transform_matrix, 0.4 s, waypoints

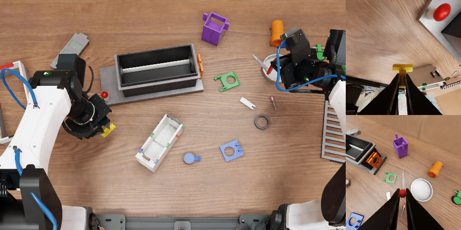R 417 -246 153, 55 41 -72, 57 -82 -3, 13. L 252 208 102, -7 -27 -96, 68 -72 15, 13. Camera 28 35 895, 31 -1 -95, 0 -100 1
right matrix: 0.608 0.570 0.552 0.417 0.394 -0.821 0.413 -0.246 0.689 -0.034 -0.724 0.153; gripper: 0.013
left matrix: 0.732 0.677 -0.075 0.252 0.639 -0.720 -0.270 0.208 -0.237 0.150 -0.960 0.102; gripper: 0.013

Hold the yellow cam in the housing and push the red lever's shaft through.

right matrix: 0.589 0.595 0.547 0.364 0.398 -0.803 0.444 -0.228 0.703 -0.044 -0.710 0.169; gripper: 0.000
left matrix: 0.851 0.525 0.009 0.261 0.514 -0.829 -0.221 0.193 -0.109 0.192 -0.975 0.124; gripper: 0.001
